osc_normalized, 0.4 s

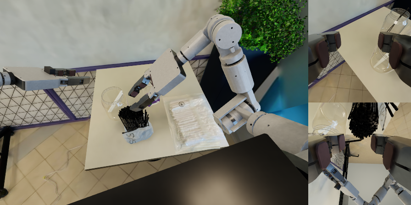R 490 -59 270, 10 68 -73, -99 16 1, 72. L 733 167 283, 51 -62 -59, -78 -63 -1, 100. Base. Head -19 55. Camera 57 -21 820, 57 -19 -80, -32 -95 0

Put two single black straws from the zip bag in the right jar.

[0.000, 0.000, 0.000, 0.000, 0.000, 0.000, -0.41, 0.000, 0.000, 0.000, 0.000, 0.000, 0.000, -0.95, -0.082, -0.090, 0.019, 0.000, 0.000]
